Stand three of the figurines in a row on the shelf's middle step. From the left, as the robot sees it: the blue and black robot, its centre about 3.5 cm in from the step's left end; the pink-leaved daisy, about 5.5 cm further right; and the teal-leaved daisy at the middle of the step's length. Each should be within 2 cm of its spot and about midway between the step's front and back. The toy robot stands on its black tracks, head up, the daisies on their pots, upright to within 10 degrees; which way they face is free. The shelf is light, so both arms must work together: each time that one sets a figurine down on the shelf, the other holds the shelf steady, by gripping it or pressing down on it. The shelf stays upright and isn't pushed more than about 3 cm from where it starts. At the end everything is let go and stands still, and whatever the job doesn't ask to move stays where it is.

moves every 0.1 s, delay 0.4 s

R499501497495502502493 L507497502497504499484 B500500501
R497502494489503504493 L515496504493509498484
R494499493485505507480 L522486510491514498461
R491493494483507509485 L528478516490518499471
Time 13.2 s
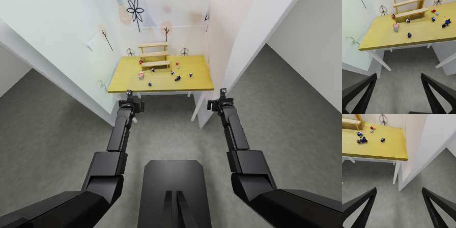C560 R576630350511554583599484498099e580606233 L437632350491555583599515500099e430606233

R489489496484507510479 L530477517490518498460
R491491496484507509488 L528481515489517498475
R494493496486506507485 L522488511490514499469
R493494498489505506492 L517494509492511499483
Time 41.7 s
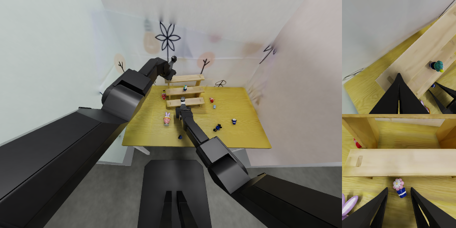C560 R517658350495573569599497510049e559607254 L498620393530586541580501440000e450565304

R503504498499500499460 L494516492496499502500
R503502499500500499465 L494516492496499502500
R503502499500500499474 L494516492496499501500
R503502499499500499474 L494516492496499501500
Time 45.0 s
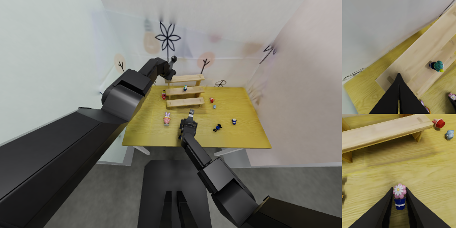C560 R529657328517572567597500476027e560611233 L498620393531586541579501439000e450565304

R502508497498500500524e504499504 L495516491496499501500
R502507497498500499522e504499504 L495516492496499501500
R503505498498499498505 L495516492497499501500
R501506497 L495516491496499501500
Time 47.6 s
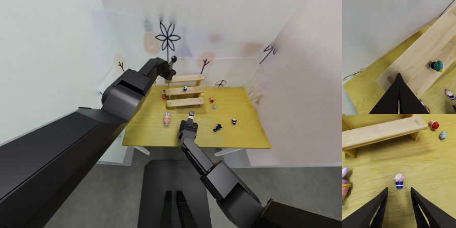C560 R527654318514578561598499479049e566610233 L498620393531586541579501439000e450565304

R508485528481485502500 L495516492497499501500
R508495522482488500500 L495516491496499501500
R510505517483492498500 L495516491496499501500
R511512508486495498500 L495516492497499501500
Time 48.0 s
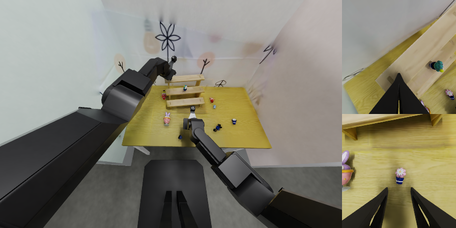C560 R529650321495593535600504503049e577606244 L498620393531586541579501439000e450565304

R510513505490496498500 L495516492497499501500
R509509502494499498500e507491514 L495516491496499501500
R509506503497501497500e507493510 L495516492496499501500
R508504503499500497500 L495516492497499501500
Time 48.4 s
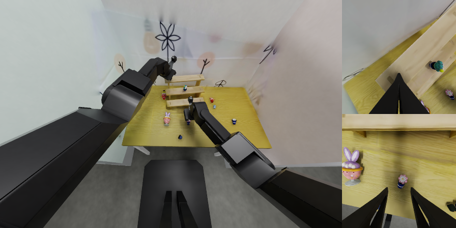C560 R528648327489599513598509517049e581601259 L498620393531586541579501439000e450565304

R505504502 L495516492497499501500
R505504501 L495516492496499501500
R505504501 L495516491496499501500
R504502501 L495516492497499501500
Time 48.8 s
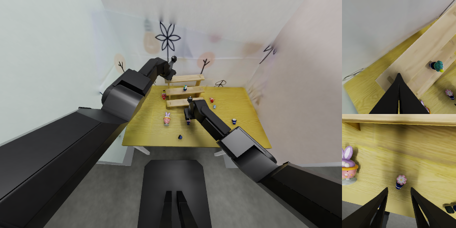C560 R529649328490599508598509519049e582599262 L498620393531586541579501439000e450565304

R502500501 L495516492497499501500
R502499502 L495516491496499501500
R501500501 L495516492496499501500
L495516492497499501500
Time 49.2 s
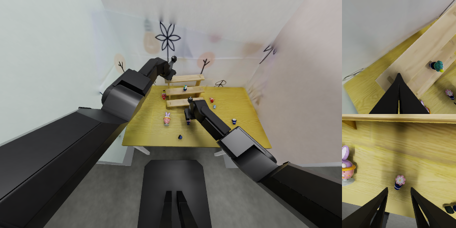C560 R530650327490599507598508519049e582599263 L498620393531586541579501439000e450565304

L495516492497499501500
L495516492497499501500
R501499501499504499500 L495516491496499501500
R501498501497509498500 L495516491496499501500
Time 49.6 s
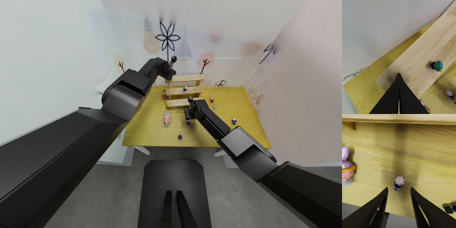C560 R530650328491599507598508519049e582599263 L498620393531586541579501439000e450565304

R498497502496513498500 L495516492497499501500
R492496504495515499500e488496515 L495516492497499501500
R490497503495514500500e490494517 L495516491496499501500
R493498502495511499500 L495516491496499501500
R492502497495510500500 L495516492497499501500
R489504495495508501500 L495516492497499501500
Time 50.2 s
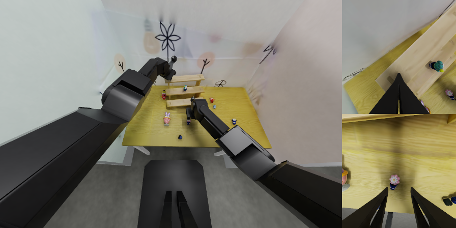C560 R533650328496600502600504499049e580599265 L498620393531586541579501439000e450565304

R492502498498504501500e497496508 L495516491496499501500
R495500501e501495508 L495516491496499501500
R498497502 L495516492497499501500
L495516492497499501500
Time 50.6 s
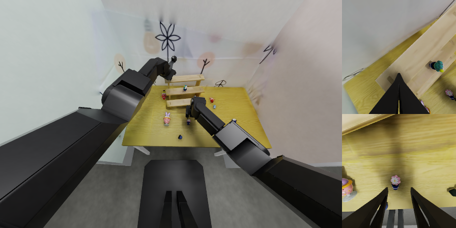C560 R532651327497600496599502484049e577597269 L498620393531586541579501439000e450565304

L495516491496499501500
L495516491496499501500
L495516492497499501500
L495516492497499501500
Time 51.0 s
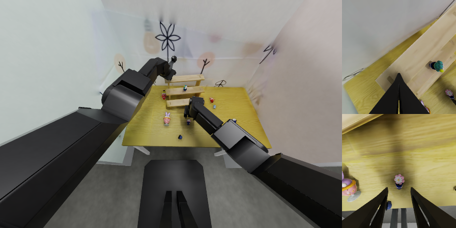C560 R530651328496600495598503482049e577597270 L498620393531586541579501439000e450565304

L495516491496499501500
R498506500 L495516491496499501500
R498513499 L495516492497499501500
R497519496 L495516492497499501500
R496523495497500501500e497498504 L495516492497499501500
R493522493497500501500e497498505 L495516492497499501500
R499519495 L495516492496499501500
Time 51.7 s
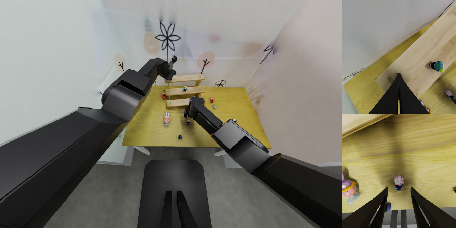C560 R531652329498600498599502483049e577597271 L498620393531586541579501439000e450565304

R498510500 L495516491496499501500
R498508499 L495516492497499501500
R495504499499501502460 L495516492497499501500
R493502498498501502460e498498504 L495516491496499501500
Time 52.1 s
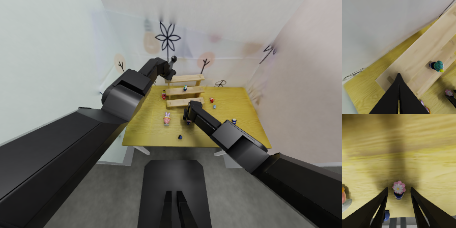C560 R531660327498600497599502483049e576597271 L498620393531586541579501439000e450565304

R493501498498501502464e499497504 L495516492497499501500
R497501500499499500473 L495516492497499501500
R498501499500500500473 L495516492497499501500
R497501499500500500473 L495517491496499501500
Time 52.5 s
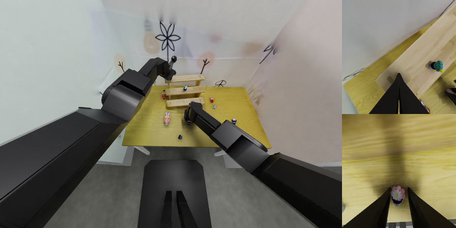C560 R531661327498600496598502483032e576596271 L498620393531586541579501439000e450565304

R498492499 L495516491496499501500
R499485500 L495516492497499501500
R498471504 L495516492497499501500
R500459508503499501490 L495516492497499501500
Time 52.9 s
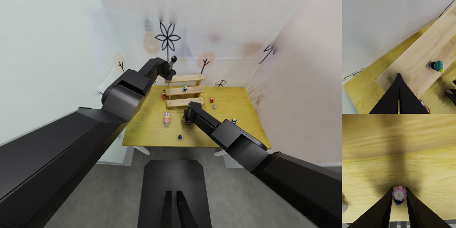C560 R530661327497600496599502483028e576596272 L498620393531586541579501439000e450565304

R501469509504499501490e516485514 L495516491496499501500
R499485507504498501490e510489511 L495516491496499501500
R499495502502498499490 L495516492497499501500
R498497500 L495516492497499501500
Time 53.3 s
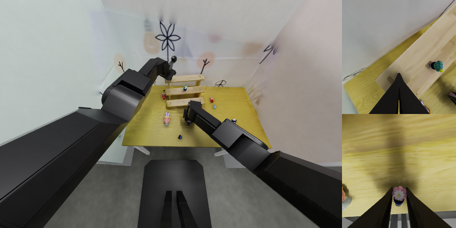C560 R530654326497600492598501481028e577594274 L498620393531586541579501439000e450565304

R498498499 L495516491496499501500
R497497499 L495516492496499501500
R498498500 L495516492497499501500
L495516492497499501500
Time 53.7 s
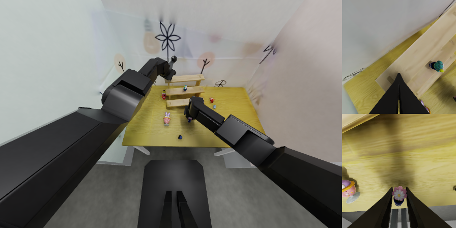C560 R530651328497600494598502482028e580592277 L498620393531586541579501439000e450565304

L495516491496499501500
L495516492497499501500
R500499503507498499490 L495516492497499501500
R500498506514497498490 L495516491496499501500
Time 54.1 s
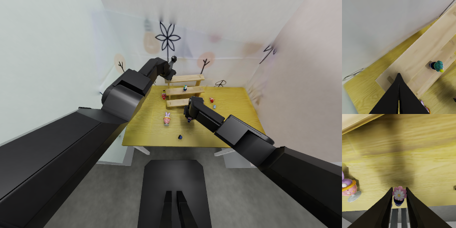C560 R530650328497600495598503482028e580592276 L498620393531586541579501439000e450565304

R496494507519495497490 L495516491496499501500
R494492509523494496490e504506488 L495516492497499501500
R487482516526494497490e501504493 L495516492497499501500
R486475523527494496490 L495516491496499501500
R482472528526493498490 L495516492496499501500
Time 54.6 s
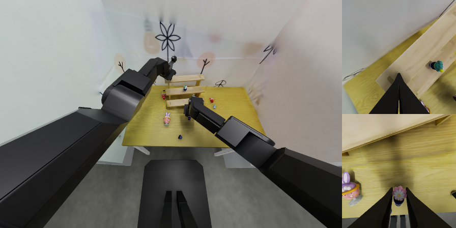C560 R530649333501599516599501487028e581593275 L498620393531586541579501439000e450565304

R479472529526493498490 L495516492497499501500
R476471532526494499490 L495516492497499501500
R472473533525494500490 L495516491496499501500
R477478537525495499490 L495516491496499501500
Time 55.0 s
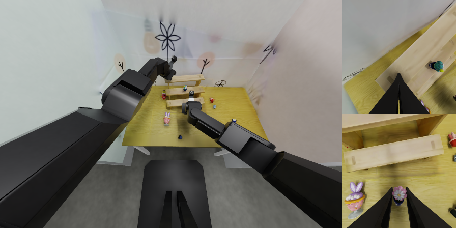C560 R527639344504584554600499495028e580594273 L498620393531586541579501439000e450565304

R485486540525497499490 L495516492497499501500
R493493540523499499490e478504501 L495516492497499501500
R495499538520499500490 L495516492497499501500
R498506532517500500490 L495516491496499501500
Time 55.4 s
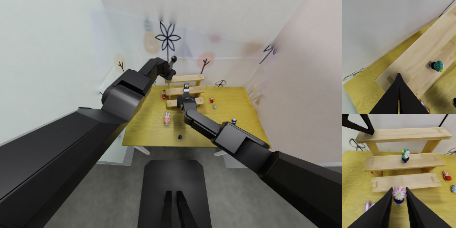C560 R515625357496554584600498506028e576595273 L498620393531586541579501439000e450565304

R502514528513500500490 L495516491496499501500
R505516522509501500490 L495516492497499501500
R507517517506503499490 L495516492497499501500
R504514511503503500490 L495516491496499501500
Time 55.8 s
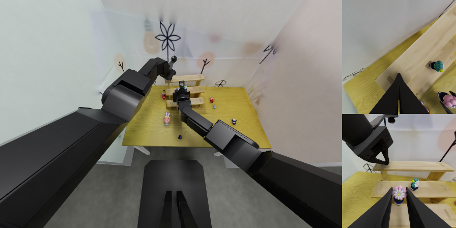C560 R510620371490520597599496511028e568596274 L498620393531586541579501439000e450565304

R502512509501502501490 L495516491496499501500
R502507506 L495516492497499501500
R505506505 L495516492497499501500
R503503503 L495516491497499501500
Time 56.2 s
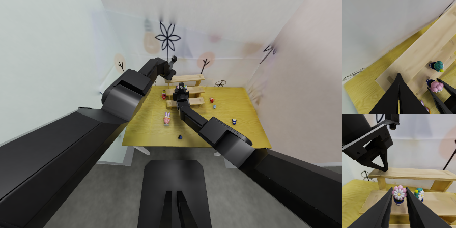C560 R510623377489506599599494511028e564596276 L498620393531586541579501439000e450565304

R502503503 L495516491496499501500
R502502503 L495516492496499501500
R503503503 L495516492497499501500
R501501502 L494516492496499501500
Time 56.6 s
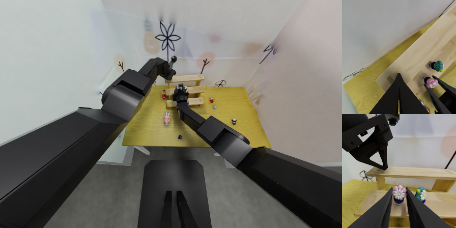C560 R510624378489505599599494511028e562595277 L498620393531586541580501439000e450565304

L495516491496500501500
L495516492497499501500
L494516492497499501500
L494516492496499501500
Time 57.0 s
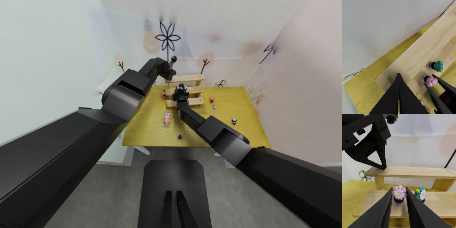C560 R511624378490506599599495510028e562595277 L498620393531586541580501439000e450566304

L495516492496499501500
R499503501 L494516492497499501500
R498505501 L494516492497499501500
R497507501 L495516492496499501500
R498508500 L495516492496499501500
R500509499 L495516492496499501500
